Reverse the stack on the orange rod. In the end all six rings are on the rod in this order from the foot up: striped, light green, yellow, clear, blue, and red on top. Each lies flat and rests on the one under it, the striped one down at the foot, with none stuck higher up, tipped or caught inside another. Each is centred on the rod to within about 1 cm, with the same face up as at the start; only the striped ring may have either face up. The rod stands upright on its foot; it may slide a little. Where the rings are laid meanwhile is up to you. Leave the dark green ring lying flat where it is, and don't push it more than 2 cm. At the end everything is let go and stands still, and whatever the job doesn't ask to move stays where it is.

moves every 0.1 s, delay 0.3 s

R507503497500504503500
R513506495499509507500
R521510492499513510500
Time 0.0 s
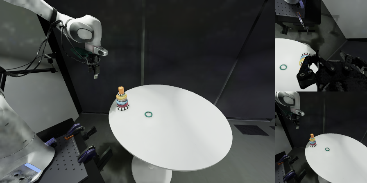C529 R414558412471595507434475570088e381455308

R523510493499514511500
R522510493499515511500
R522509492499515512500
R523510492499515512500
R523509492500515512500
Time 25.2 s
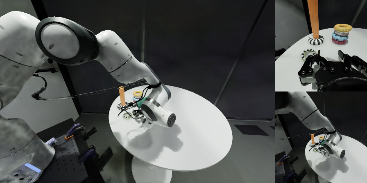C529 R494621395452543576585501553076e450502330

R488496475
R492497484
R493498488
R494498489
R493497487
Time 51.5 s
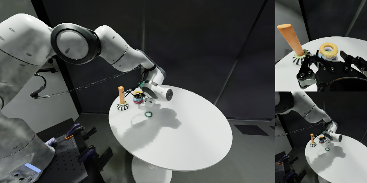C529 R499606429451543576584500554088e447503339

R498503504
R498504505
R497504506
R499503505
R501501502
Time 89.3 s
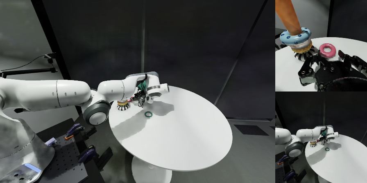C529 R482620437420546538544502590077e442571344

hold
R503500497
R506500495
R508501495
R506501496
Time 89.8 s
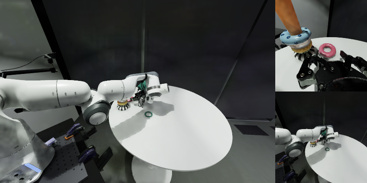C529 R482620437420546538544502590088e442571344

R505501498
R506502497
R507502496
R505501497
hold
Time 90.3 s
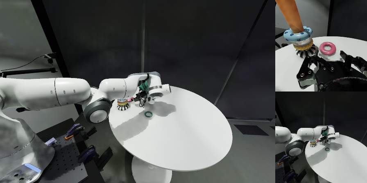C529 R485620434420546538544502590088e445567343

hold
hold
hold
hold
hold
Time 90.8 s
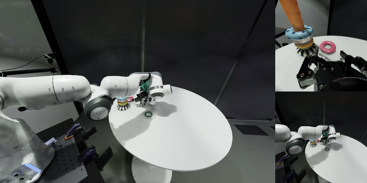C529 R486620434420546538544502590088e446563343

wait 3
R500499501e500499500
R499499504e503489502
R498498506501500501500e506476505
R497498507502501502500e508462508
R497497505502501502500e507450510
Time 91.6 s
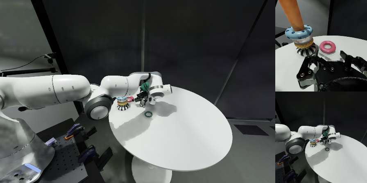C529 R486620434420546538544502590088e447563344

R495497503502501502500e506442513
R492495502503501501500e504429517
R487493501502501501500e502418523
R482495500e498412532
R489499500e496404540
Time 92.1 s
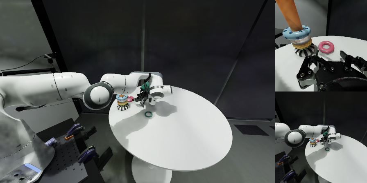C529 R487620435420544541546502589088e449559341

R499497499503503501500e501388543
R497500499503502502500e504378546
R496501500502502502500e504378548
R498500499502502501500e504377547
R500500498503502501500e505377546
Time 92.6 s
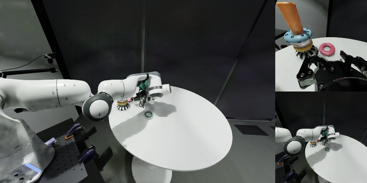C529 R484618435420545540546502589088e449568335

R500500498503502501500e505377546
R499500499502502501500e504377547
R499500499502502501500e504377547
R499501499502502501500e504377547
R499500499502502501500e504377547
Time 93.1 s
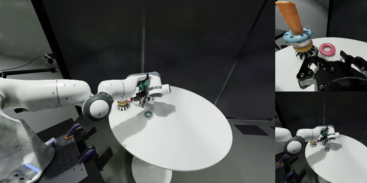C529 R484618435420545540545502589088e449568335

R500500499502502501500e505377547
R500500499502502501500e505377547
R502500501500500500500
R505500503501500501500
R507500505
R507500506501500501500
R504500505
R502502501
R501502499
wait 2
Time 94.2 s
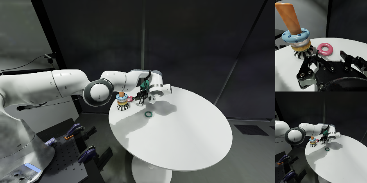C529 R486618437420543541546501589088e449556344

R499500501
hold
hold
hold
hold
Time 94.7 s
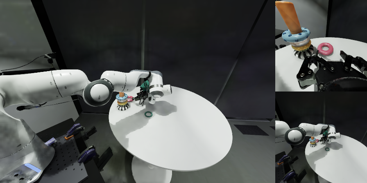C529 R486618437420543541546501589088e449556344

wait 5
R501501500493504503500
R502501501486507507500
R499499500484509509500
R497498498484508509500
R494498497491505505500
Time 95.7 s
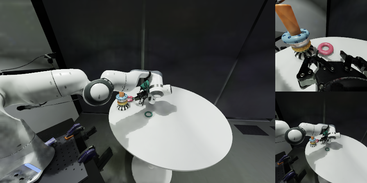C529 R486619437420544541549508587088e448554345

R493497497e492460523
R492498497
R497501497
R501501497
R502500499
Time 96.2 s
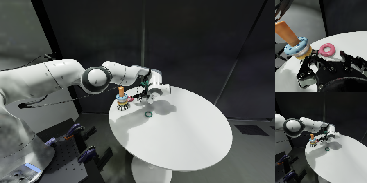C529 R484617436420544541555527579088e446543352

hold
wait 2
R495502503506497498500
R489505506511495495500
R484509508513494493500
R484509509513495493500
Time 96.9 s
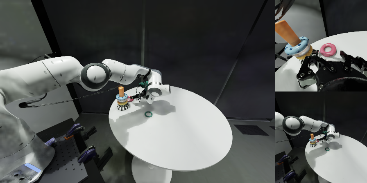C529 R483618435420543541555525580088e445540354

R489505506509496495500
R495507502505498498500
R497507501503499499500
R497508502503499499500
R497508502
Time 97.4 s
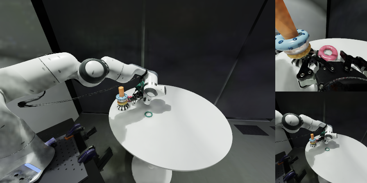C529 R477621439420543542548504588088e441536358

R499507501
R500507501
R500508501
R500505501
R500502501501500500489
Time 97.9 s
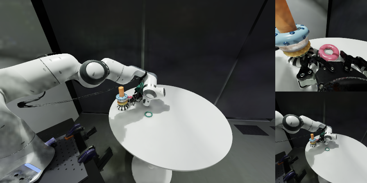C529 R476625439420543542547501588088e441538358

R500500501501500500489
R500500501500500500490
R501500500500500500490
R501500500500500500490
hold
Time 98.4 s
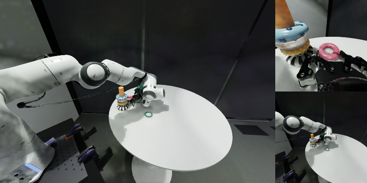C529 R475626439420543542547501588087e441540358

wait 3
R500492501
R500484501
R501466503
R502456503
R501450503
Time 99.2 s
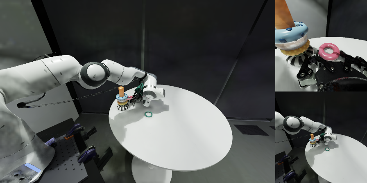C529 R476625440420542542547500588087e441538358

R501451502
R503454494499501500490
R505455487499502500490
R508460474500507500490
R509465466500511500490
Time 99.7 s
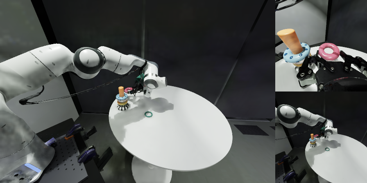C529 R477604442420542542547500588087e439526359

R508470462501513499490
R507471463500512499490
R506476470500510499490
R505480474500508500490
R503488483500505500490
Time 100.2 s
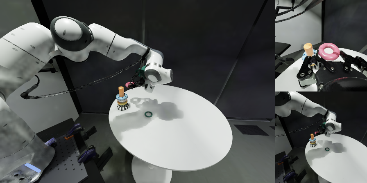C529 R483584429426542553559501581087e434503355

R501492488500504500490
R499497495
R498499498
R498500500
hold
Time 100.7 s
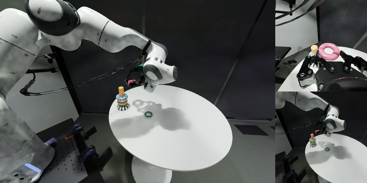C529 R486575418434542562569501572087e430491350

hold
hold
R491500498
R484500497
R472500494
R466499493
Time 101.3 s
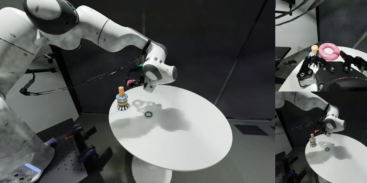C529 R486575418434542563569501572087e430490350

R470499493
R472501494
R471504493
R476510495
R487514497
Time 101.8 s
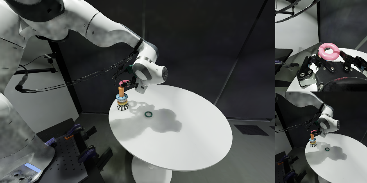C529 R473574415434542563569500572087e421481348

R499517499
R501518500
R501521502
R502522502
R502516502
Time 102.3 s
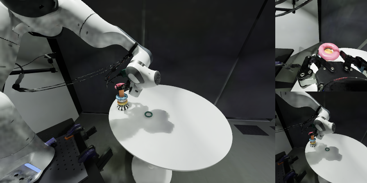C529 R464579413435543562569501572087e417478348

R502513501
R501511501
R501514501
R501513502
R502508502
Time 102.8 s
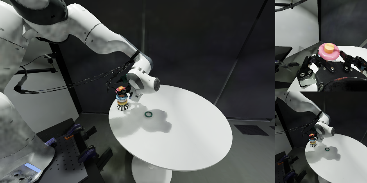C529 R464588413435543562569501572087e420483351

R501504501
R501506501
R501507501
R501508501
R501506501
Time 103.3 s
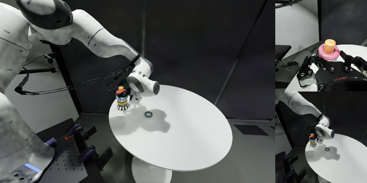C529 R464594413435543562569501572087e421486353

R502503501500500500514
R502501501
hold
hold
hold
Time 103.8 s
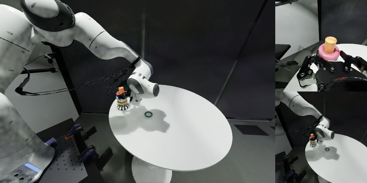C529 R464596413435543562569500572087e422487354

hold
R505497495
R510494490
R517490483
R518489481
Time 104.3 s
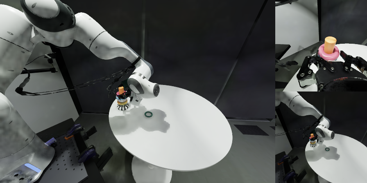C529 R465596413435543562569500572088e423488354

R516490483
R508495491
R506496493
R506497493
R508495491
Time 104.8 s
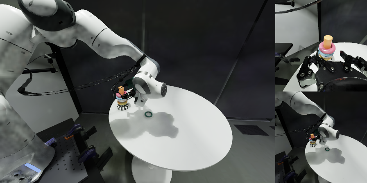C529 R472592406435543563570500572088e426488351

R507495492
R504497494
R502498496
R503497495
R504497494
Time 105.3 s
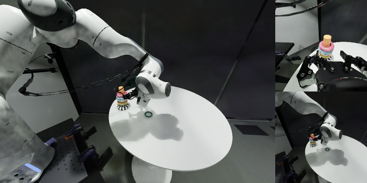C529 R476590403435543563570500572088e428488350

R505497494
R503498496
R500499498
hold
hold
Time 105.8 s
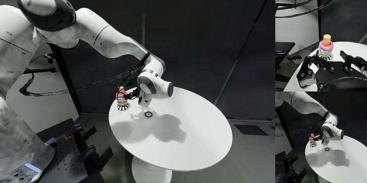C529 R478589400435543563570500572088e429489349

hold
hold
hold
hold
hold
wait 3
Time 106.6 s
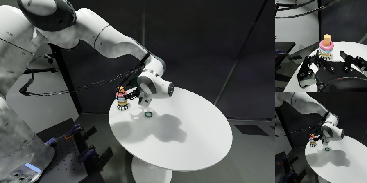C529 R478589400435543562569501572088e429489349

hold
hold
hold
hold
hold
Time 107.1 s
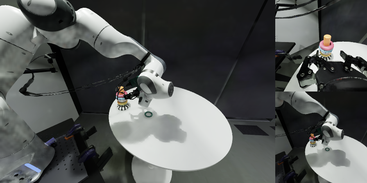C529 R478589400435543562569501572088e429489349

done
